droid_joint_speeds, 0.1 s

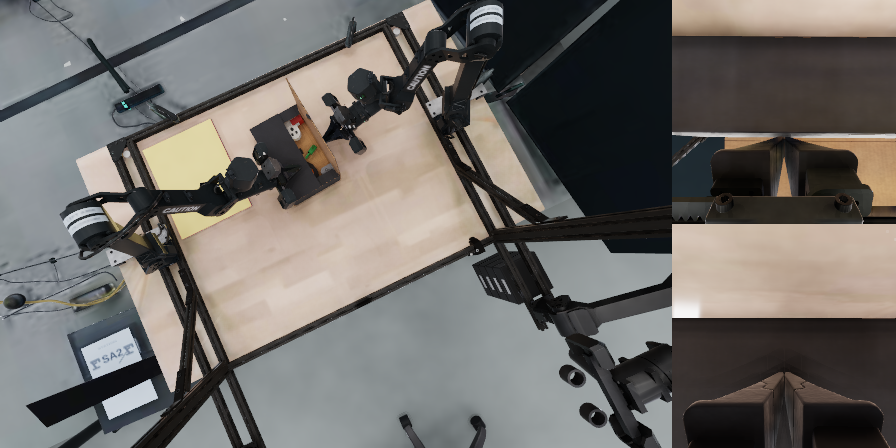R joints -28 102 21 52 -30 -15, 102 -99 50, -7 90 -42, -100 -8 0, 0. L joints 9 107 37 42 4 2, 58 11 61, 7 -88 -46, 100 9 -1, 0. Camera -201 4 871, 8 -3 -100, -43 -90 -1

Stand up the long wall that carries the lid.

[0.00, 0.00, 0.00, 0.00, 0.00, 0.00, 1.00, 0.00, 0.00, 0.00, 0.00, 0.00, 0.00, 1.00]
